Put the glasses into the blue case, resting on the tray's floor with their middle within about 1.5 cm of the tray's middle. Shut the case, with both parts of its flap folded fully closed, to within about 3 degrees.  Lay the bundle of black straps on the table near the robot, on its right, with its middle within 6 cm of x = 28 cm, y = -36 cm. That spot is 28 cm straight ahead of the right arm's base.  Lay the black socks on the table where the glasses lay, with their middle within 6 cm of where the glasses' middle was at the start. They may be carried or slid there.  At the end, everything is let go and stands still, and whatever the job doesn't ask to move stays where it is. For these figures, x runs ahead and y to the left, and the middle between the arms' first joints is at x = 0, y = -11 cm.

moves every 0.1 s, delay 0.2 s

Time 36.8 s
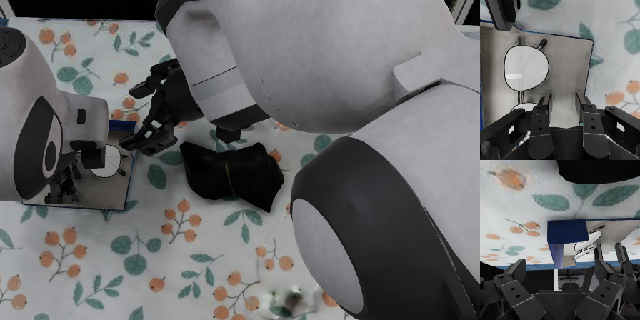C562 R453697370422562505491497400085e530577289 L434707348500600500506500400030e434556278

R492517507503500501500
R493515507503500501500
R494514507503500501500
R495513506503500501500
R495513506503500501500
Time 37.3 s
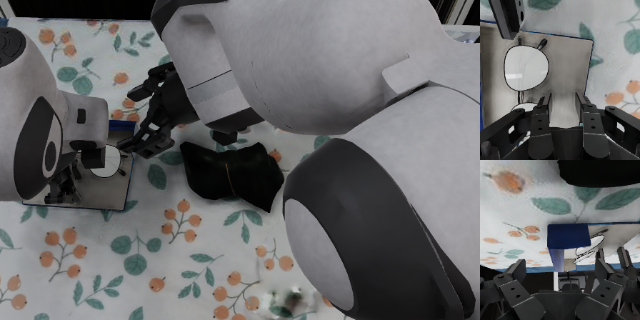C562 R452699371422562505491497400085e529578290 L434707348500600500506500400030e434556278

R496512505
R497509504
R498505503
R499500502
R500497501
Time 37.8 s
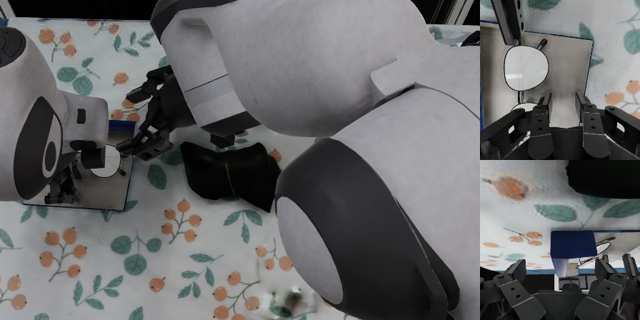C562 R451702372422562507491500400085e528581291 L434707348500600500506500400030e434556278

R501496500
R501496499
R502497498
R502497498
R502498497
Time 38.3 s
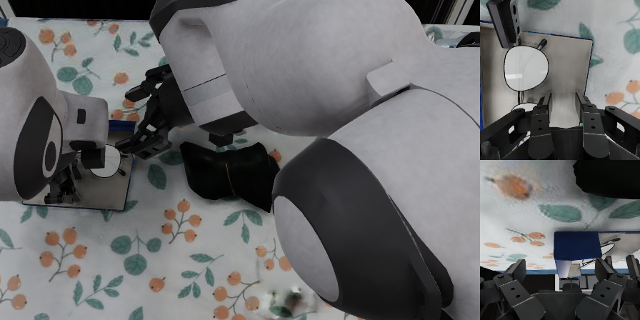C562 R451703373421561507491500400085e528582292 L434707348500600500505500400030e434556278

R502498497
R502498497
R502498497
R502497496500500500460
R502497494500500500460
R502497494500500500460
R502498496500500500460
R502498497500500500460 L501501504
R502499499500500500460 L502502508
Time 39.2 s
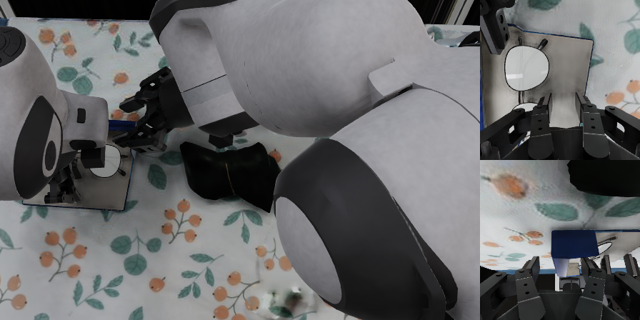C562 R451702372421561507491500400048e528581291 L434707348500600500505500400030e434556278

R502500499500499500466 L502502513
R501500499500499500480 L502503516
R501500499500499500479 L502504519
R501500499500499500479 L503507520
L503509521
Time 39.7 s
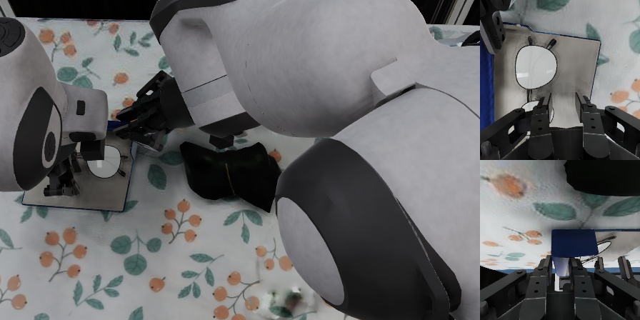C562 R451702371421561507491500400021e528581291 L433706351500600500505500400030e434556278

L503511521
L503512520
L503512520
L503513518
L503513516
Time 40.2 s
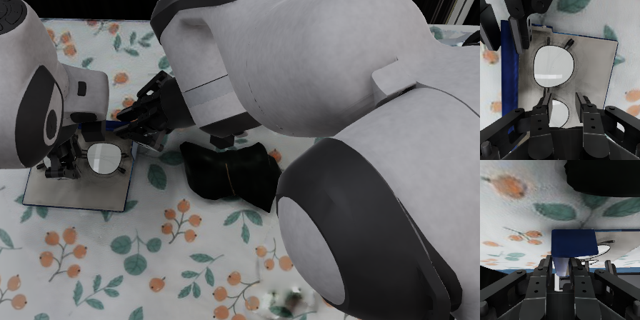C562 R451702371421561507491500400021e528581291 L433704357500600500505500400030e433557280

L503513512
L504513508
L504512505
L504511503
L503510497
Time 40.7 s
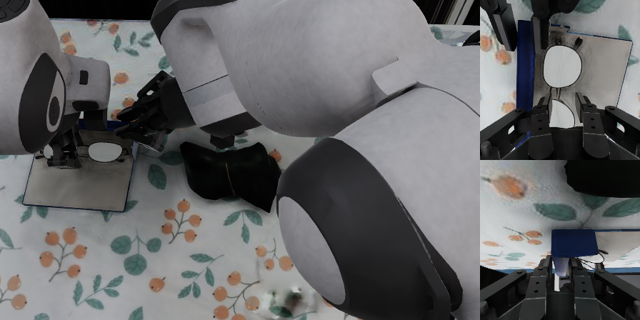C562 R451702371421561507491500400021e528581291 L434705361500600500505500400030e433559282

L503510493
L502508489
L502507485
L502500482
L502495481
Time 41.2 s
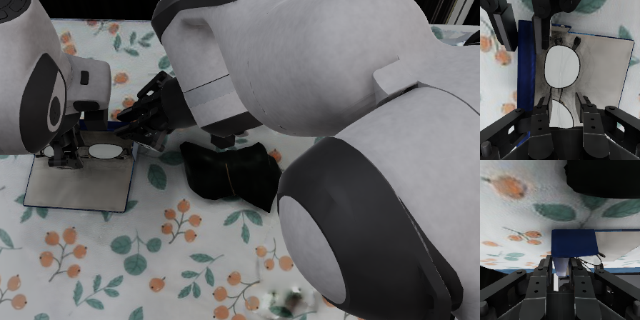C562 R451702371421561507492500400021e529581291 L434705361500600500505500400030e433559282

L502490480
L501491482
L501488485
L501486487
L501485489
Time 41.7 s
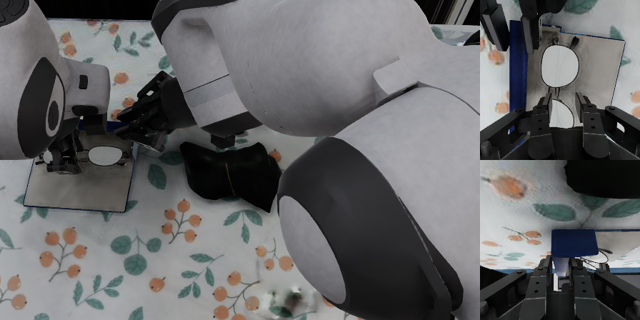C562 R451702371421561507492500400021e529581291 L434704358500600499506499400030e433557281

L501485489
L501485489
L501486489
L501489490
L501492491
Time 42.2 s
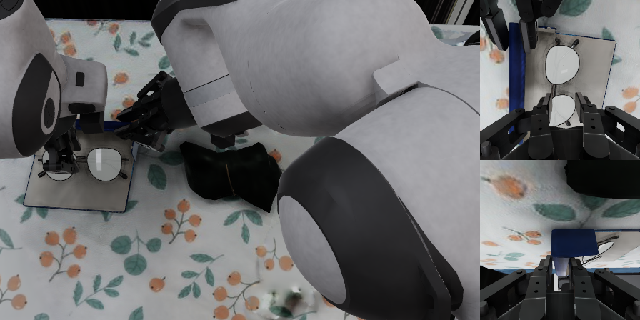C562 R451702371421561507492500400021e529581291 L434701357500600499506499400030e434555277

L501494492
L501496492
L501497493
L501497496
L501498498
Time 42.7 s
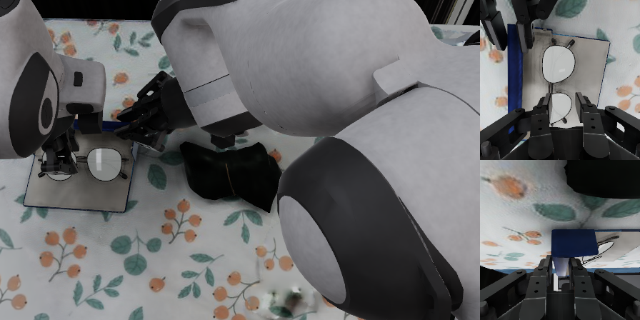C562 R451702371421561507492500400021e529581291 L434699355500600499505499400030e434554275

hold
hold
L500501502
L500501502
L500501502
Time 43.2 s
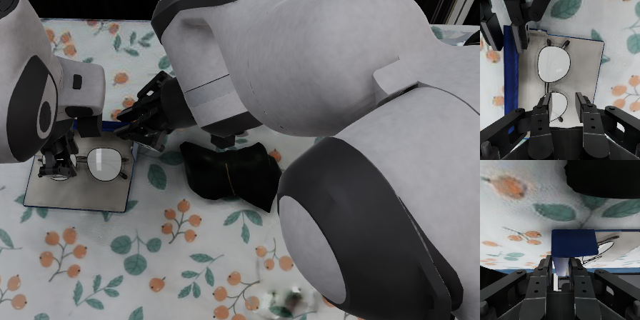C562 R451702371421561507492500400021e529581291 L434698354500600499505499400030e434553274

L500501502
L500502502
L500502502
L500502501
L500502501
L501502493
L501501486
L502502479
L502501474
L502504478
L502506483
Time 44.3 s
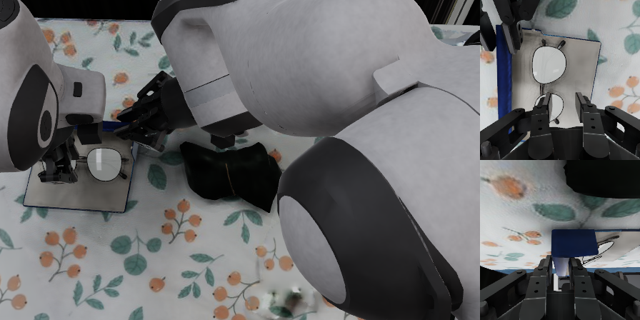C562 R451702371421561507492500400021e529581291 L434700351500600499505499400030e434553273

L501508490
L501509495
L501509498
L500508500
L500510501
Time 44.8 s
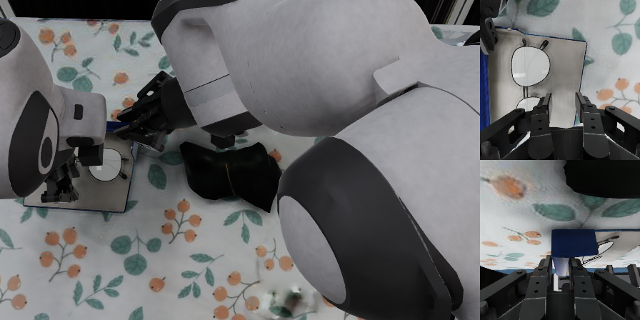C562 R451702371421561507491500400021e529581291 L434702346500600500505500400030e434553273

L500513502
L500515502
L500516502
L500513502
L500509503
